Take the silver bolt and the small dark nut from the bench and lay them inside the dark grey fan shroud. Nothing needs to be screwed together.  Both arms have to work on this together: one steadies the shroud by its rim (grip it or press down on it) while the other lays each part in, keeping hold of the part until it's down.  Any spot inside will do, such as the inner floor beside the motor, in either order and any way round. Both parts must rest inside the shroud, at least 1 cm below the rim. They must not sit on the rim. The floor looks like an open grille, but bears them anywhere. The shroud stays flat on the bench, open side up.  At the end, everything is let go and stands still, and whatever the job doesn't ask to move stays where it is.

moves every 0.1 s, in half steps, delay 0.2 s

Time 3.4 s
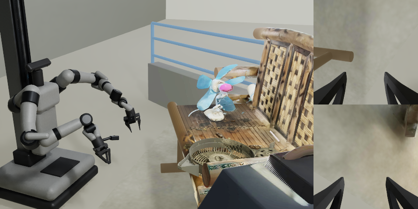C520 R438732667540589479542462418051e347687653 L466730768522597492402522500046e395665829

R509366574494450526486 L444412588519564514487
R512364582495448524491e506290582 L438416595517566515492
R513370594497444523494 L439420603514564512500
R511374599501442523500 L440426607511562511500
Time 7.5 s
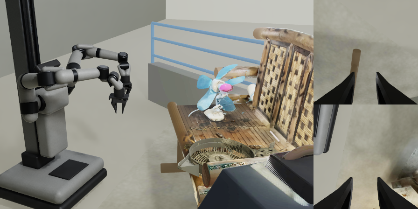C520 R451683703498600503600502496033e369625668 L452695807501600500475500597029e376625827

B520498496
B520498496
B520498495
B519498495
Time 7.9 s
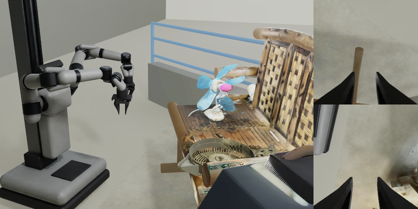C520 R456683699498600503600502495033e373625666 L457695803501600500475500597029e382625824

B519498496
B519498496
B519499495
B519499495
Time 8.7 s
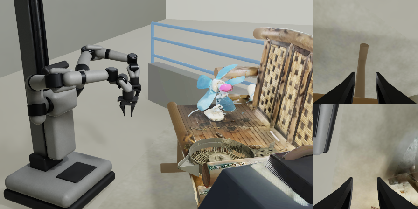C520 R464683692498600503600502493033e381625660 L467695797501600500477500597029e392625818

B519498496
B519498496
B519498496
B519498495
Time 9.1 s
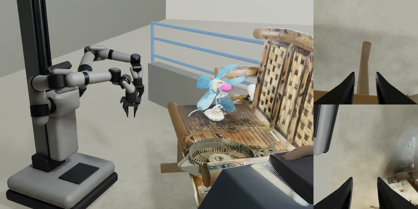C520 R468683689498600503600502492033e385625658 L472695793501600500478500598029e398625816

B519498495
B519498495
B520499495
B520499496
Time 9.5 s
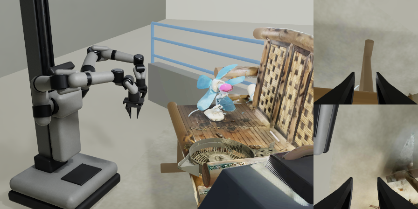C520 R472683685498600503600502491033e388625655 L477695789501600500479500598029e403625813

B520499496
B520498496
B519498496
B519498495
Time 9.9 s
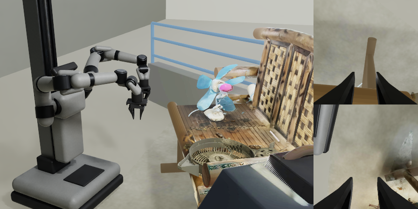C520 R476683682498600503599502490033e392625652 L482695786501600500480500598029e408625810

B519498495
B519498495
B519498495
B519498496
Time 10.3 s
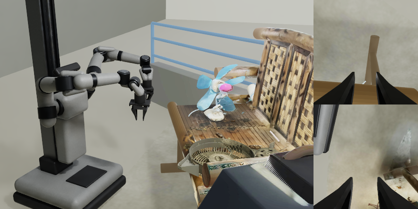C520 R480683678498600503599502489033e396625649 L487695782501600500481500598029e413625807

B519499496
B520499496
B520499496
B520498495
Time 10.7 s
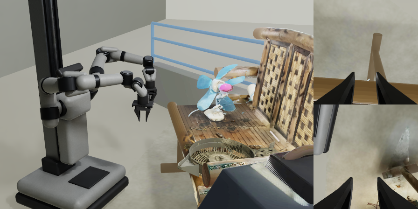C520 R484683675498600504599502488033e399625646 L492695778501600500482500598029e418625804

B520498495
B519498495
B519498495
B519498496
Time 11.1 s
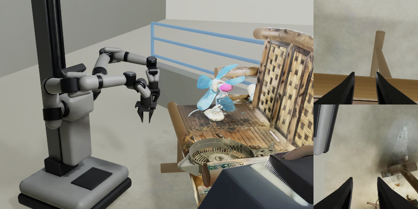C520 R488683671498600504599502487033e403625643 L497695775501600500483500599029e424625801

B519498496
B519499496
B519499495
B519499495
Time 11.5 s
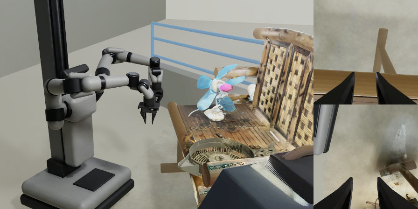C520 R492683667498600504599502486033e407625640 L502695771501600500484500599029e429625797

B520498495
B520498496
B520498496
B520498496
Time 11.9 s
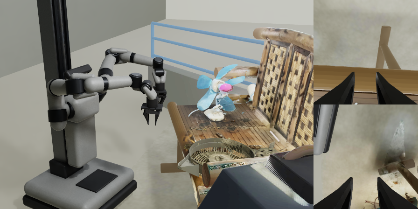C520 R496683663498600504599502485033e410625638 L506695767501600500485500599029e434625794

B519498495
B519498495
B519499496
B519499496
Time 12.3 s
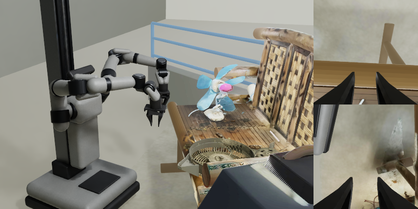C520 R500683659498600504599502485033e414625635 L511695763501600500486500599029e439625791

B519499495
B520498495
B520498495
B520498496
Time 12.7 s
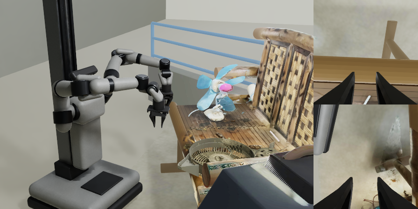C520 R503683656498600504599502484033e418625632 L516695759501600500487500599029e444625788

B519498496
B519499496
B519499495
B519499495
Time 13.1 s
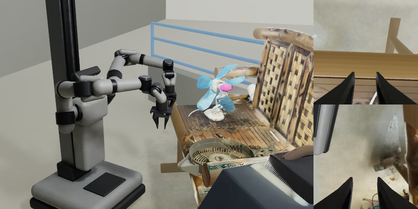C520 R507683652498600504598502483033e421625628 L521695755501600500487500599029e449625785

B520498495
B520498496
B520498496
B519498496
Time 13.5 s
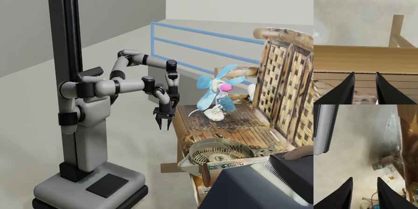C520 R511683648498600504598502482033e425625625 L525695751501600500488500599029e454625781

B519498495
B519498495
B519499495
B520499495
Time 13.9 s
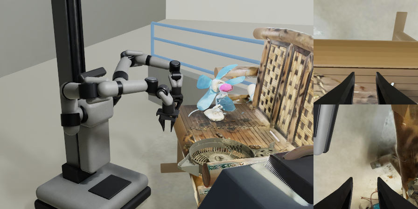C520 R514683644499600504598502481033e428625622 L530695747501600500489500599029e459625778

B520499496
B520498496
B519498496
B519498496
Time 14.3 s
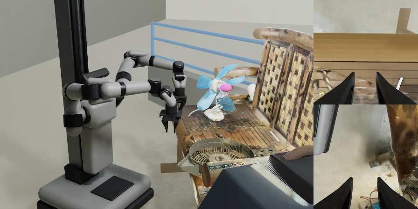C520 R518683640499600504598502480033e431625619 L535695743501600500490500600029e464625774

B519498495
B519499495
B520499495
B520499495
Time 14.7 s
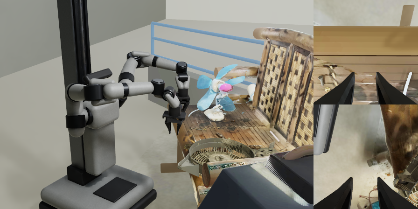C520 R522683636499600504598502479033e435625616 L539695739501600500491500600029e468625771

B520498496
B520498496
B519498496
B519498495
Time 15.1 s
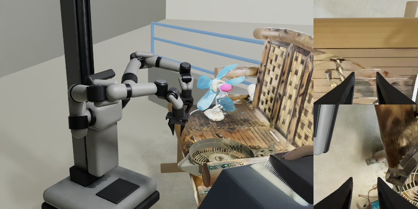C520 R525683632499600504598502478033e438625613 L544695735501600500492500600029e473625767

B519499495
B519499495
B519499496
B520498496
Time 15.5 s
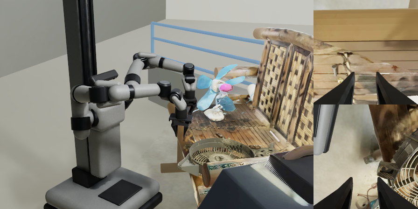C520 R529683628499600504597502477033e442625609 L548695730501600500493500600029e478625764

B520498496
B520498495
B520498495
B519499495
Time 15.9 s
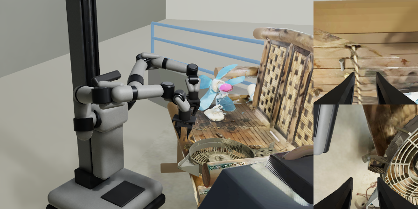C520 R532683624499600504597502476033e445625606 L553695726501600500494500600029e483625760

B519499495
B519499496
B519498496
B519498496
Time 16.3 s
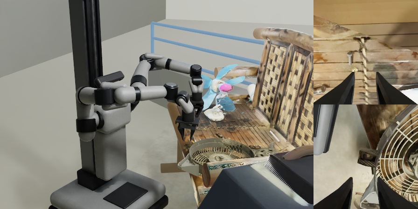C520 R536683620499600504597502475033e448625603 L557695722501600500495500600029e488625756

B519498496
B520499495
B520499495
B520499495
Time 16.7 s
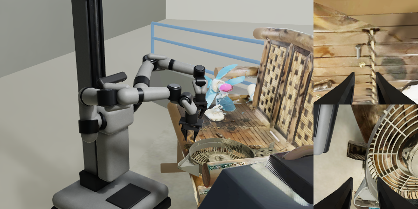C520 R539683616499600504597502475033e451625600 L561695717501600500496500600029e492625753

B515499497
B509499499
hold
hold
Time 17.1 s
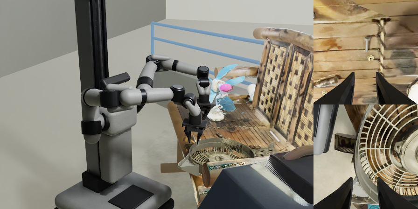C520 R542683612499600504596502474033e454625597 L565695714501600500497500600029e496625750

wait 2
R490508503500498500500 L490510503
R476516505 L476522505
R473534508501494502494 L475544507
R478552504501494502494 L482552503499502498500
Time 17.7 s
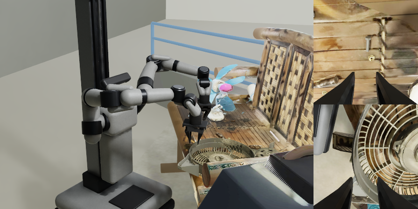C520 R541683613499600504597502475033e454625596 L563698715500600500497500600029e496625750

R488550501 L490548500
R491544502501496502500e500506497 L496536495
R495522504e500498503 L502518493
R497508502 L498508494
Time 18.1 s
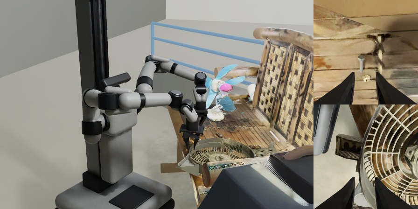C520 R539692613499600505597502477026e453626594 L561707716500600500497500600029e495626750

R502496503 L501500494
R502496503 L501500494
R502498503 L501500494
R502498503 L501500494
R502496503 L501500494
R502496503 L499500496
R502496503
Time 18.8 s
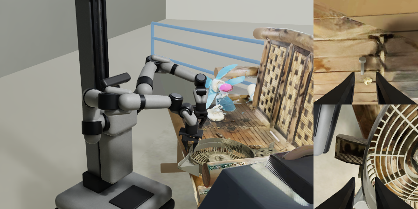C520 R538694612497600504597504478026e452627594 L561708716500600500497500600029e495626750

R502498503
R502498503
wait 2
L504508499
L506516498503498500500
R500498503500500500495 L503522498
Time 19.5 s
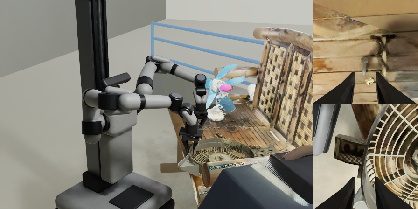C520 R538693613498600504597503478026e452627594 L561708715501600500497500600029e495626750

R500498500500500500495 L498522501
R500500500500500500492 L497518502501500502495
R500500500500500500493 L497514500498500501495
R500500500500500500492 L497508500498500501492
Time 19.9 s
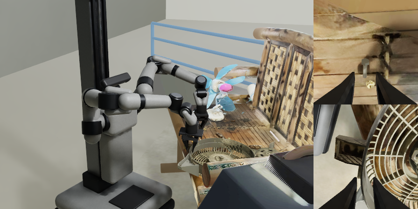C520 R538693613498600504597503478020e452626594 L562711715501600501496499600027e496627750

R500500500500500500494 L497504500501500502492
R500500500500500500495 L500502500501500502492
R500500500500500500495 L500502500501500502493
R500500500500500500495 L498504501501500502494
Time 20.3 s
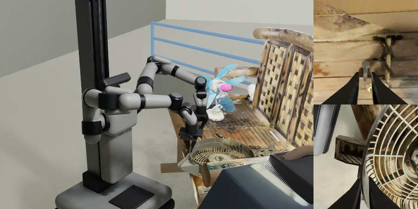C520 R538693613498600504597503478008e452626594 L562712715501600500497500600014e497627750

R500500500500500500495 L500502503501500502495
R500500500500500500495 L500502503501500502495
R500500500500500500495 L500502503501500502495
R500500500500500500506 L500502503501500502495
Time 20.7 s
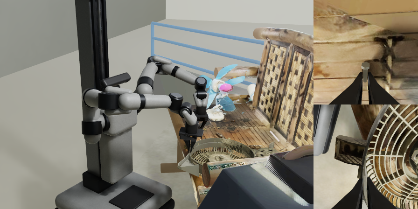C520 R538693613498600504597503478006e452626594 L562712714501600500497500600007e497627750

L500502503501500502506
hold
hold
hold
L498480501
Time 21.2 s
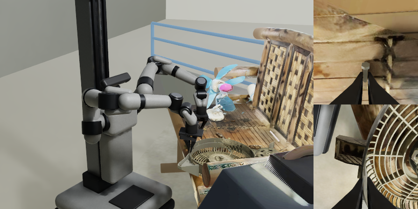C520 R538693613498600504597503478006e452626594 L562712714500600500497500600007e497627750

L498460501
L507426490500494497500
L512406483502484496500
L522412446502464496500
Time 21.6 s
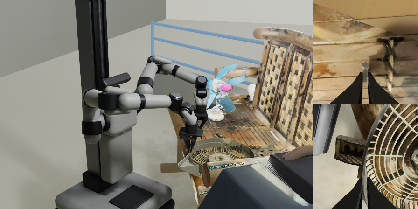C520 R538693613498600504597503478006e452626594 L561707712498600500496500600007e497626750

L526434415500444497500
L521458386500440500500
L522470380501442502500
L523474375498444501500
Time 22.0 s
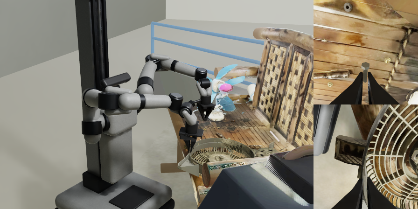C520 R538693613498600504597503478006e452626594 L567691698501600501462500592007e499626749

L522476373498444501500
L522474373498442501500
L521478369498444501500
L520484364497448502500
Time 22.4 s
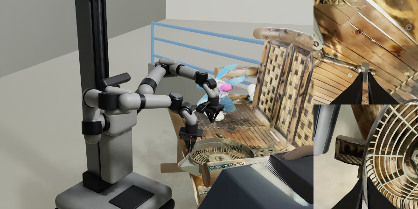C520 R538693613498600504597503478006e452626594 L573685674501600502426499567007e514634743

L529468353499448496500e552464347
L539438330501468484500e544452333
L534446323501490484500e533464335
L523494352498502491500
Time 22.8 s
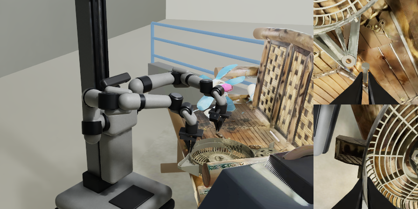C520 R538693613498600504597503478006e452626594 L579686651496600501409496540007e529640725

L519540390
L518574444
L511584479e507518477
L507564500e498502494
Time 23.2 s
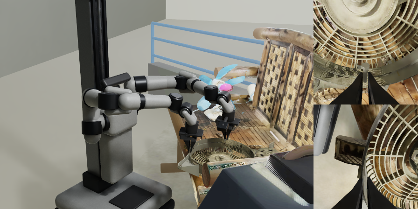C520 R538693613498600504597503478006e452626594 L582691627498600501409498542007e534640703

L509540506
L510506497496500495500
L506500498
L506496501
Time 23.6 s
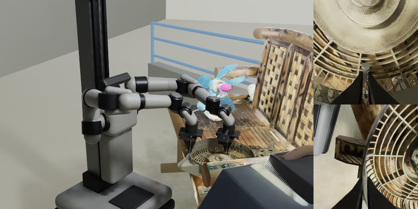C520 R538693613498600504597503478006e452626594 L582702628498600501409498541007e535643700

L506492498
L507492500
L507492500
L506492498
L506492498
L506492498
L506492498
L506492498
L504492499
L503494500
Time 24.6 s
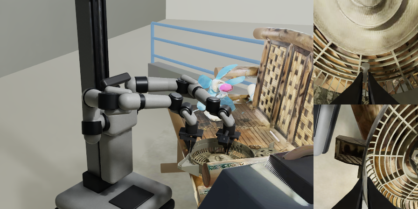C520 R538693613498600504597503478006e452626594 L583702628499600501409498541007e535643700

L503496500
L503496500
L503496500
L502496499
L502496499
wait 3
